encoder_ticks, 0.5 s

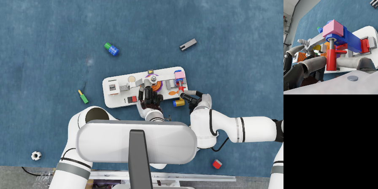R joints 65 -91 45 -110 53 91 9, 362 -92 131, 62 64 -45, 14 -66 -74, 15, tips 0 97 119, -16 112 149, -14 79 81, -30 80 71, -46 83 61. L joints -95 -112 -31 -85 -46 81 -98, 401 29 130, 98 21 6, 3 18 -98, 10, tips -2 95 116, 21 109 144, 18 80 82, 34 81 71, 54 79 71. Camera 199 41 1120, 15 0 -99, 1 -100 0
2790,1013,2561,796,2647,3083,2145,15,0,97,119,-16,112,149,-14,79,81,-30,80,71,-46,83,61,964,770,1692,1075,1527,2972,936,10,-2,95,116,21,109,144,18,80,82,34,81,71,54,79,71

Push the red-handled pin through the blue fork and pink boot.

2790,1013,2561,796,2646,3084,2146,0,0,97,120,-16,112,149,-14,79,81,-30,80,71,-46,83,61,968,768,1697,1073,1523,2968,934,27,-1,92,121,21,113,145,18,80,82,34,81,71,54,79,71
